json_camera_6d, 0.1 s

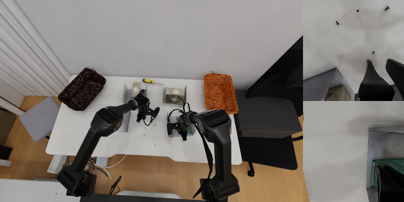R 180 191 1002, 1 46 89, -8 -88 46, 5. L -48 99 1056, 1 45 89, -44 80 -40, 29. Camera 1021, 0 -46 -89
{"right": {"position": [0.180, 0.191, 1.002], "rotation": [-0.997, 0.073, -0.031, -0.079, -0.883, 0.462], "gripper": 0.005}, "left": {"position": [-0.048, 0.099, 1.056], "rotation": [0.896, 0.393, -0.206, -0.444, 0.803, -0.397], "gripper": 0.029}}

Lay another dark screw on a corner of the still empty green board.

{"right": {"position": [0.184, 0.192, 1.007], "rotation": [-0.997, 0.071, -0.028, -0.076, -0.888, 0.453], "gripper": 0.000}, "left": {"position": [-0.041, 0.105, 1.066], "rotation": [0.895, 0.395, -0.208, -0.446, 0.800, -0.402], "gripper": 0.030}}
